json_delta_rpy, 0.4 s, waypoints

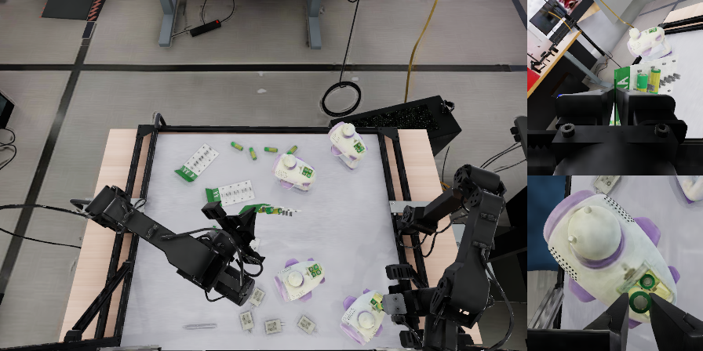R -250 -299 174, -2 36 -93, 100 6 0, 13. L -48 39 313, 81 -52 -26, -56 -55 -62, 1. Camera -287 16 1031, 42 0 -91, 1 -100 1

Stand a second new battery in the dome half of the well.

{"right": {"position": {"x": 0.6, "y": 0.5, "z": -6.6}, "rotation": {"roll": -0.1, "pitch": 0.0, "yaw": 0.2}, "grip": 0.00}, "left": {"grip": 0.00}}
